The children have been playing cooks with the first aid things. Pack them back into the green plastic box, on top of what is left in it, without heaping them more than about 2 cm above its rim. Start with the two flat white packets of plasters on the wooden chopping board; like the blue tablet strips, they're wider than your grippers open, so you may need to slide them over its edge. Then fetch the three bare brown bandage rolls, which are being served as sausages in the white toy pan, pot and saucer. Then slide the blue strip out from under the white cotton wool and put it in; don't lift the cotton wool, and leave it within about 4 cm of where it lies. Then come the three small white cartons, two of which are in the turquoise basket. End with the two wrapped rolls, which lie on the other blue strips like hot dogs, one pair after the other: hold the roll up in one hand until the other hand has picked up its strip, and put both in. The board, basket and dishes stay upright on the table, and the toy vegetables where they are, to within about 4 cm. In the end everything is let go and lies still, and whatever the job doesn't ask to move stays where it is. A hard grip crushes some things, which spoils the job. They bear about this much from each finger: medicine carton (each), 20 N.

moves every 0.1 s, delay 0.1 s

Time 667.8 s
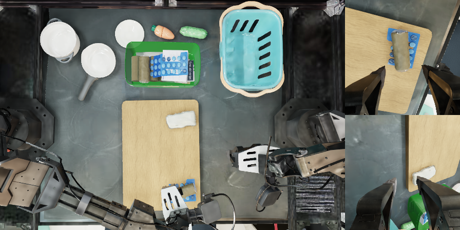C588 R552683227456590496410456497029 L515690192520598504527499404056

R512504475502497499500
R509504481
R507504484
R506503483
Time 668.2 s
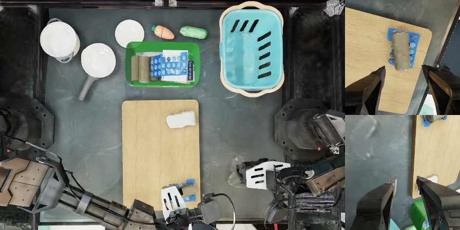C588 R557684219457590496410457496029 L515690192520598504527499404056

R504501486501498501500
R502499488
R501500490
R501500491
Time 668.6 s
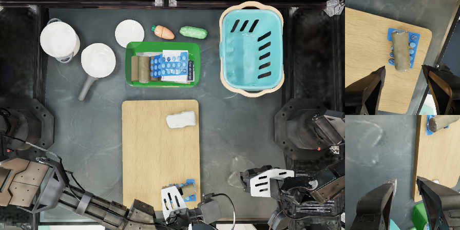C588 R559684215457590496410456495029 L515690192520598504527499404056

R501499491
R501499491
R500499491
R498499494
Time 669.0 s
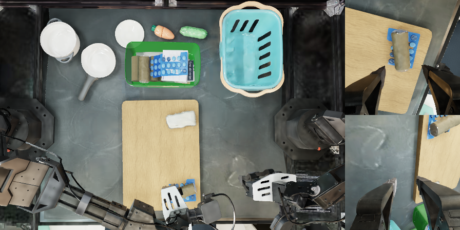C588 R560685212457590496410457495029 L515690192520598504527499404056

R497499497
R497499498
R497499498
R497499498
R497499498
